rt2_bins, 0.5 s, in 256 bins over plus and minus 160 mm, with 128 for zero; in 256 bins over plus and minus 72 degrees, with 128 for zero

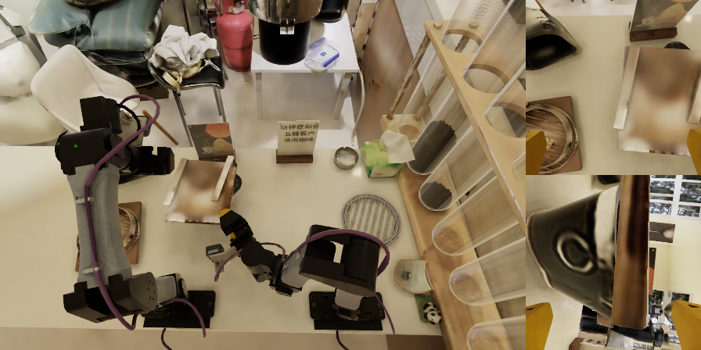R 202 94 114, 81 58 -14, 7 14 99, 81. L 274 275 305, 48 1 -88, 0 -100 -1, 93. Camera -126 -25 905, 52 3 -86, 1 -100 -2

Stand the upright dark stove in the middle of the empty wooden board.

0 134 133 128 128 128 128 32 128 128 128 128 128 128 0
